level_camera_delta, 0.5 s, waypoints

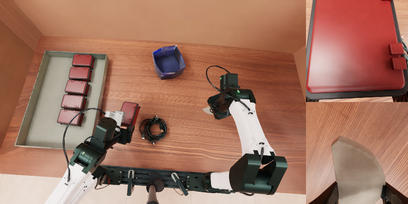R 295 770 233, 5 99 12, 35 9 -93, 45. L -113 758 150, 37 76 53, 93 -27 -27, 72. Camera 893, 1 94 33, 100 -1 0

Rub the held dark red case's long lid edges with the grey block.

R570526506499500502455 L463508490506474521459
